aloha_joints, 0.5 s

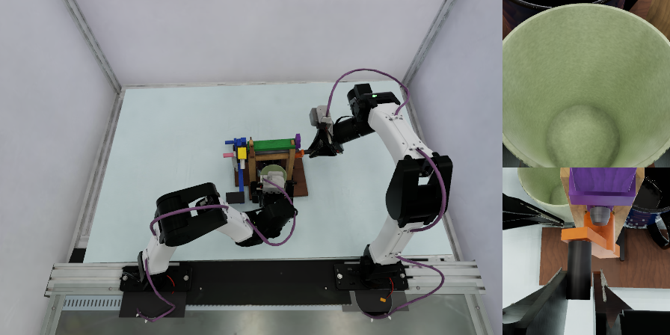R joints 6 102 87 -72 -59 -87, 317 -148 179, -6 86 -51, 100 7 0, 13. L joints -70 118 47 47 -64 -23, 277 -39 52, 98 -9 -17, -8 -100 5, 73. Camera -185 7 961, 50 2 -87, 0 -100 -3
[-1.222, 2.052, 0.827, 0.829, -1.112, -0.403, 0.85, 0.098, 1.778, 1.510, -1.264, -1.031, -1.512, 0.15]

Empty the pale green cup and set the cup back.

[-1.225, 2.057, 0.833, 0.814, -1.110, -0.406, 1.00, 0.098, 1.778, 1.510, -1.264, -1.031, -1.512, 0.00]
